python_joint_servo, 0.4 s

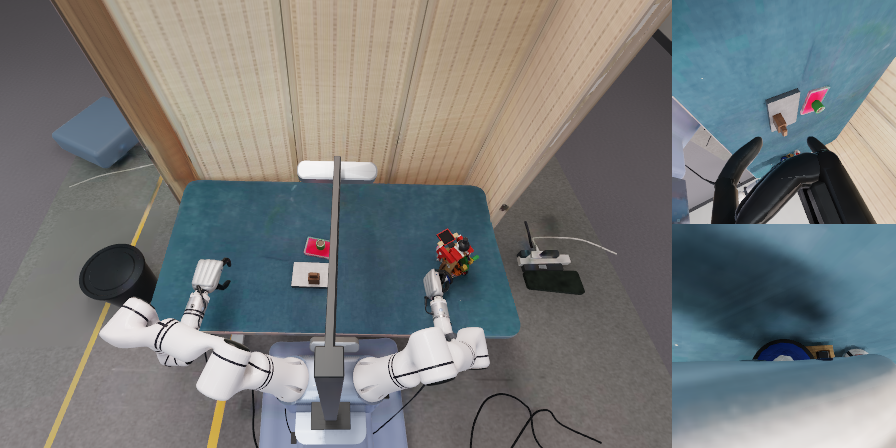R joints 14 -106 13 -43 -85 69 280, 402 -456 31, 39 -59 -71, 86 50 6, 24, tips -24 96 120, -43 116 146, -35 73 84, -48 74 69, -61 80 56. L joints -29 -61 18 -107 73 95 14, 349 352 213, 31 -64 -70, 90 -4 44, 45, tips 30 87 121, 52 128 139, 44 73 82, 57 75 69, 70 80 55. Camera -156 -2 1303, 54 -1 -84, -1 -100 1
right.servo_j([0.243, -1.855, 0.220, -0.756, -1.485, 1.212, 4.880])
right.gripper.move(0.024)
right.move_thumb(-0.024, 0.096, 0.120)
right.move_index(-0.043, 0.116, 0.146)
right.move_middle(-0.035, 0.073, 0.084)
right.move_ring(-0.048, 0.074, 0.069)
right.move_little(-0.061, 0.080, 0.056)
left.servo_j([-0.504, -1.066, 0.319, -1.867, 1.276, 1.664, 0.242])
left.gripper.move(0.045)
left.move_thumb(0.030, 0.087, 0.121)
left.move_index(0.052, 0.128, 0.139)
left.move_middle(0.044, 0.073, 0.082)
left.move_ring(0.057, 0.075, 0.069)
left.move_little(0.070, 0.080, 0.055)

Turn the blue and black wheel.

right.servo_j([0.248, -1.866, 0.217, -0.727, -1.487, 1.212, 4.892])
right.gripper.move(0.000)
right.move_thumb(-0.023, 0.097, 0.118)
right.move_index(-0.042, 0.114, 0.145)
left.gripper.move(0.050)
left.move_thumb(0.030, 0.087, 0.120)
left.move_index(0.052, 0.127, 0.139)
